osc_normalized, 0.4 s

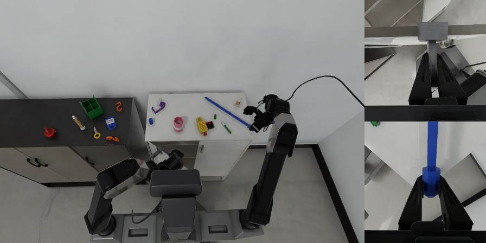R 418 -403 44, 16 20 -97, 71 -71 -2, 22. L 233 5 -21, 37 -34 -86, -64 -77 2, 9. Camera -81 -7 958, 52 -3 -86, -4 -100 1

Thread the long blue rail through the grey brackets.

[0.000, -0.004, 0.017, 0.000, 0.000, 0.000, 1.00, 0.004, 0.000, 0.001, 0.000, 0.000, 0.000, 1.00]
